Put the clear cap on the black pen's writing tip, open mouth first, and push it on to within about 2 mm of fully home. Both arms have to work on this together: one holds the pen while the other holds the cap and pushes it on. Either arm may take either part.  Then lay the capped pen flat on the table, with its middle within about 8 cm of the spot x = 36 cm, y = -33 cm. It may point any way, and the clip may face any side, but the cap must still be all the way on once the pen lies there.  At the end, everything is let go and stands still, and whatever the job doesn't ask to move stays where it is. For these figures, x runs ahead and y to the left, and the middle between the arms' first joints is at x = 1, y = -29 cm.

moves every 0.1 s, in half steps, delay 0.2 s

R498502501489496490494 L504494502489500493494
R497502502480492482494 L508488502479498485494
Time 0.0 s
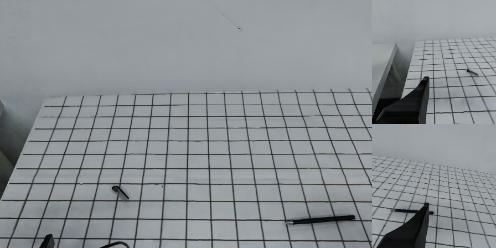C548 R586602292500532595599486505101 L440602291503531595600504496100

R494502506467482469491 L515478510464496475491
R492502510457476460494 L520472518455494469494
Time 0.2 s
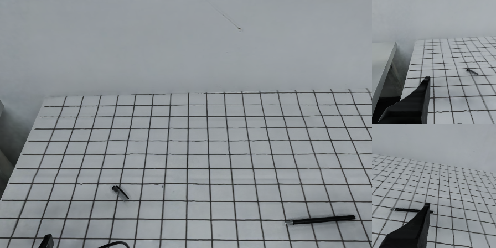C548 R586603292499537593598483507096 L440601291503536593600501496095

R490504515452468456491 L525474529449492466491
R493506519451466455493 L529480536445488463494
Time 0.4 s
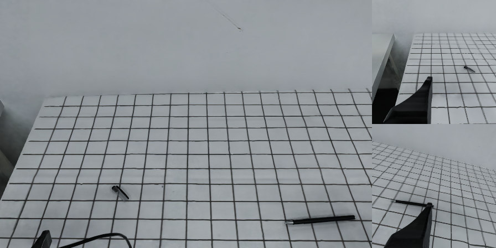C548 R585603293497547588596477515090 L441599292505547588600495498089

R490510522452460456491 L530488545443486464491
R490514525453456461494 L530496550443484467494
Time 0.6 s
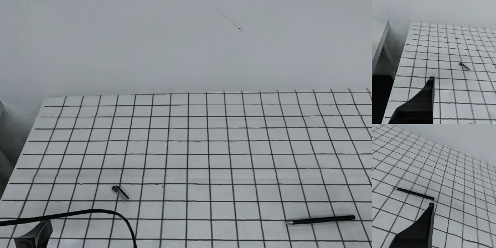C548 R584603294496559580591469528084 L443597295507559581599485502084

R485520530454450467491 L532506556443484472491
R482522532453448472493 L535514561443482472494
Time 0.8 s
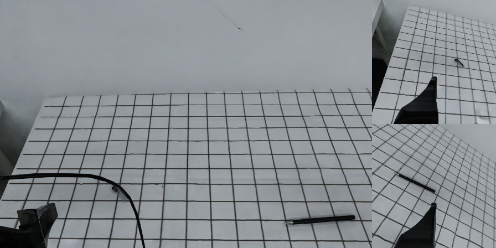C548 R583604296495570571582462543079 L445596299510570570597477509078

R481528535455446476491 L538526563441480473491
R481534535455446480494 L539534565442478474494
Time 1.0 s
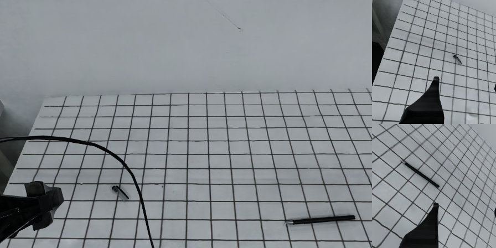C548 R582606298492580560571463559073 L447597304512580559595473518073

R480540536456442485491 L542548566442478477491
R480546536456442489494 L542558566441476480494
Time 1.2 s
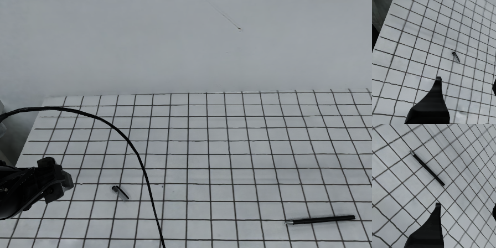C548 R581608301490585551563466570069 L449599309514586549592471525068

R480552536459440494491 L544570560440476483492
R479558534460438499494 L544580557440476485494
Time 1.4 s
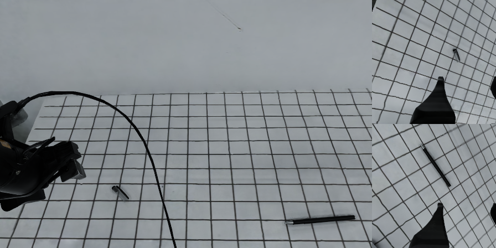C548 R578612305486593534545475586062 L453605316517594531588472539061

R479564531462436507491 L545594550439476488491
R478570530462436511493 L546604545438476491494
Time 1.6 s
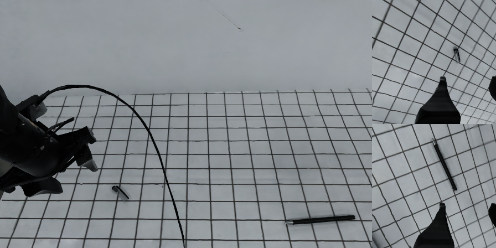C548 R577617308482596520530486594057 L455612322519597516584476549056

R480566521466446514500 L539596530445478494500
R482558516472454515500 L535584519453480496500
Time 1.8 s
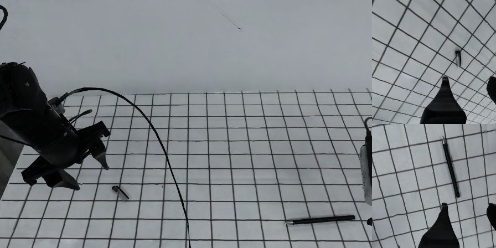C548 R576621311479597510517494598053 L458618326520598505581481556052

R489534505483472510500 L525548506470488497500
R495516499490484506500 L516520500485494498500
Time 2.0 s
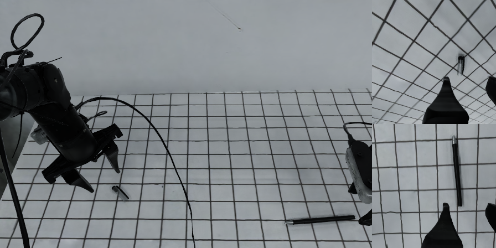C548 R574628313474596495500505600051 L461628329521597489576491564051

R498504497495494503500 L511504495493498497500
R500500496 L510500497
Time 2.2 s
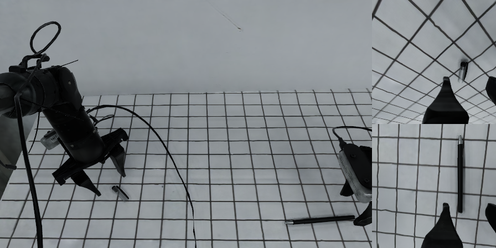C548 R573630313473596491494507600051 L461631329522596485575494566051

R500500496 L510500497
R500500496 L509500495
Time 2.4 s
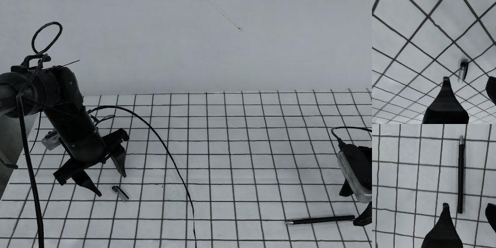C548 R573630314473596491494507600051 L462631329522596485575494566051

R500500496 L509500495
R500500496 L509500495
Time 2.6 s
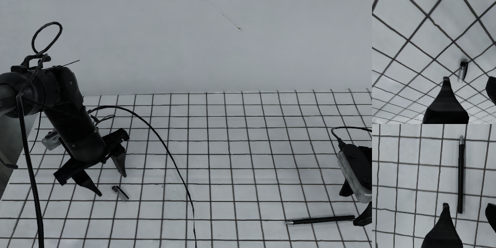C548 R573630314473596491494507600051 L462631329522596485575494566051

R500500496 L509500495
L507500496
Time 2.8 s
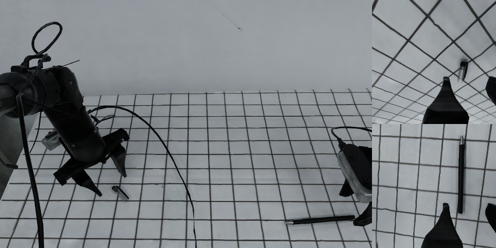C548 R573630313472596491493508599051 L462631329522596485575494566051

L507500496
L505500497
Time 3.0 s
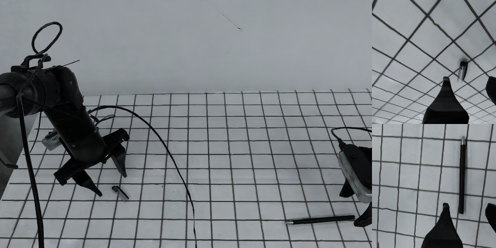C548 R573630313472595490493509599051 L462631329522596484574493566051

L504502500
hold
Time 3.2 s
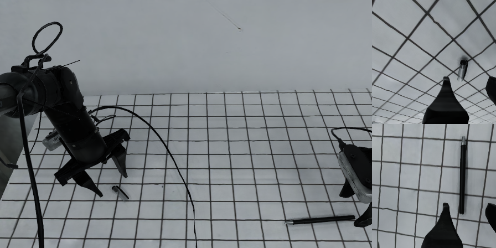C548 R573630313472595489493509599051 L462631329523596484575494566051

hold
R498518501 L506514499500496500500
R497530502 L508524498500492500500
R496538505503500501500 L509530499500490500500
R498532504 L506528499500492500500
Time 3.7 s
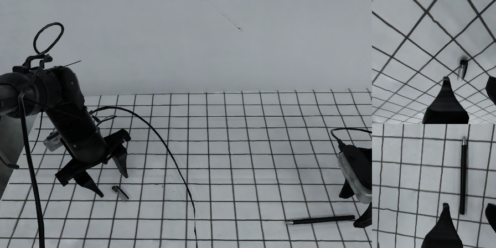C548 R573632313471595489493510599051 L463632329523596484574494567051

R497528502503498498490 L505528497500494500489
R497524499503500498490 L502524496501496502489
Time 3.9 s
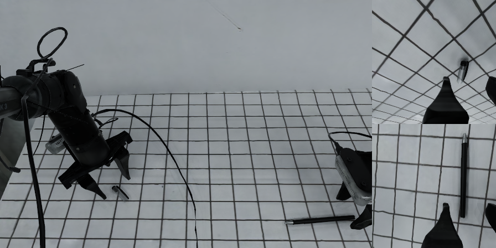C548 R573634313471595489493509599051 L464633329523596484572494569051

R496524498502500499494 L502526496501496502495
R496524498 L502524496
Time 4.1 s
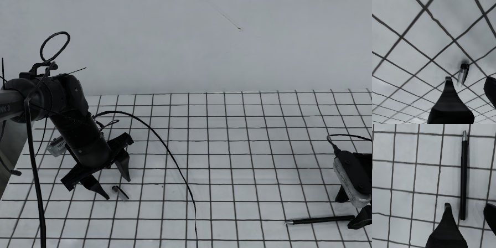C548 R573636314471595490493508599042 L464635329524596485572493570040

R497520499 L502522496
R496518498502498499493 L502522496500498500492
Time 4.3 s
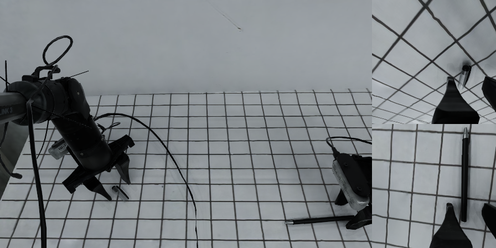C548 R572638314471595490493508599041 L464637329523596485571494570040

R498518497502498499493 L502522496500498500492
R498514497 L500516496
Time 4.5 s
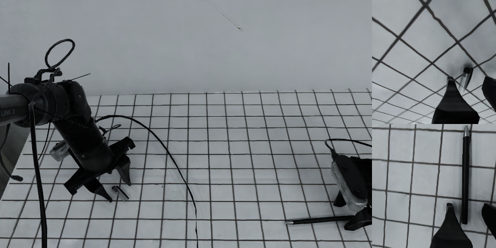C548 R572639314471595490493508599037 L464638329523596485571493570037

R498510497 L500512496
R498508497 L500508496
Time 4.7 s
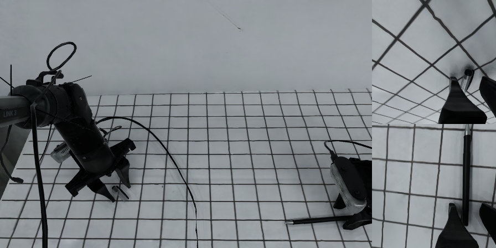C548 R572639314471595490493508599034 L465639329524596485571493571033

R498508497 L500508496
R498510497 L500508496
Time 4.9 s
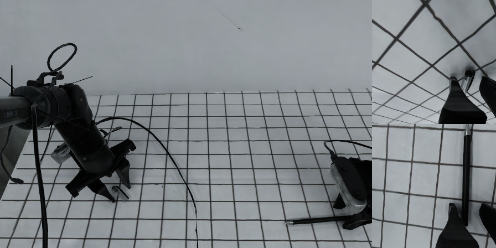C548 R572639314471595490493508599034 L465639329524596486570493571033

R498510497 L500508496
R498508497 L500508496
R498508497 L500508496
R498510497 L500508496
R498510497 L500508496
R498508497 L500508496
R498508497 L500508496
R498510497 L500508496
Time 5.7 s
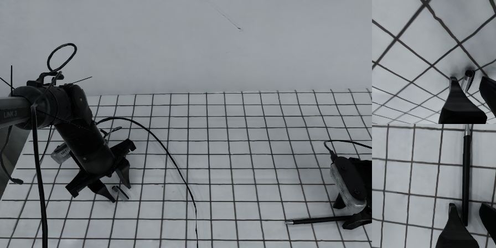C548 R572639314471595490493508599034 L465639329524596486570493571033

R498510497 L500508496
R498508497 L500508496
R498508497 L500508496
R498508497 L500508496
R498508497 L500508496
R498510497 L500508496
R498508497 L500508496
R499508494 L500508496
R499508494499500498466 L500508496498500501467
R499508494499500498466 L500508496498500501467
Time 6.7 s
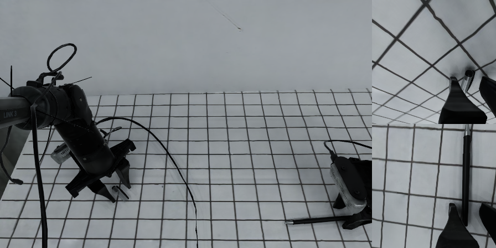C548 R572639314471595490493508599034 L465639329524596486570493571033

R500508488496500498481 L499506498500500500482
R500506484495500499494 L500506500500500500491
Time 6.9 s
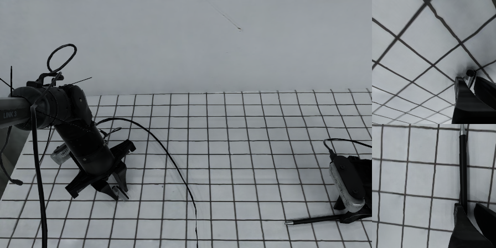C548 R572640315471596493493505600007 L464639328524596485570493571009

R500506484495500499494 L500506500500500500491
R500506484495498499494 L500506500500500500491
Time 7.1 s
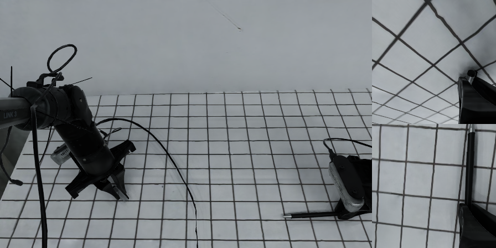C548 R572640315471596493493505600007 L464639328524596485570493571009

R489484490495502499494 L509482504500494500491
R479462496495504499494 L517460508500488500491
R455452506496512500494 L531452512500478500491
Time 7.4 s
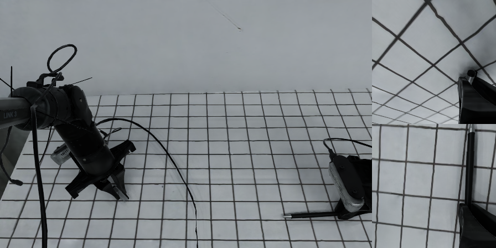C548 R572640315471596493494506600007 L465639328524596486570494571009

R439446523500516500494 L541446522502470499491
R433452529502520499494 L544448522502468499491
